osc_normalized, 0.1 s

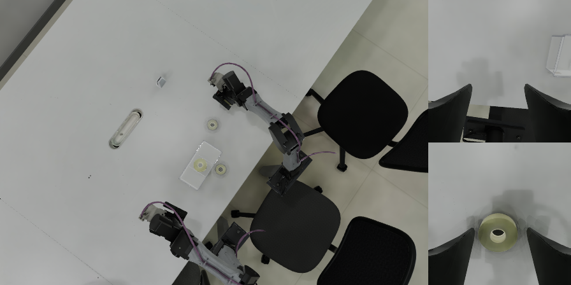R 447 -306 33, 50 5 -86, 11 -99 1, 76. L 272 264 188, 48 9 -87, 18 -98 0, 75. Camera 261 7 1466, 6 -7 -100, -76 -65 0

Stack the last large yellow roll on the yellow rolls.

[0.003, -0.002, 0.004, 0.000, 0.000, 0.000, -0.72, 0.000, 0.000, 0.000, 0.000, 0.000, 0.000, -0.75]
